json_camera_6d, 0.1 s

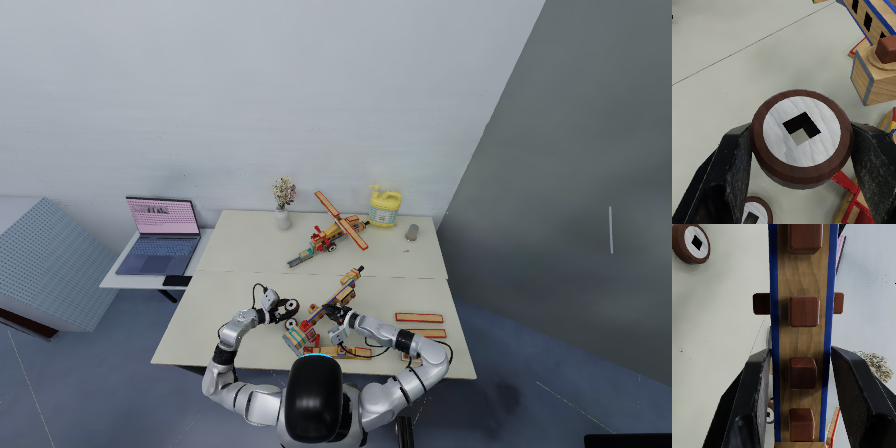R -33 299 880, -81 -11 58, -26 -81 -52, 31. L -159 296 909, 79 -7 61, 57 45 -69, 51. Camera 1066, -1 -65 -76
{"right": {"position": [-0.033, 0.299, 0.880], "rotation": [-0.528, 0.570, -0.629, -0.261, -0.814, -0.519], "gripper": 0.031}, "left": {"position": [-0.159, 0.296, 0.909], "rotation": [0.221, -0.891, -0.396, 0.572, 0.447, -0.688], "gripper": 0.051}}

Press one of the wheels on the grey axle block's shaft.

{"right": {"position": [-0.032, 0.303, 0.883], "rotation": [-0.535, 0.565, -0.628, -0.259, -0.817, -0.514], "gripper": 0.000}, "left": {"position": [-0.134, 0.279, 0.888], "rotation": [0.228, -0.889, -0.396, 0.424, 0.457, -0.782], "gripper": 0.010}}
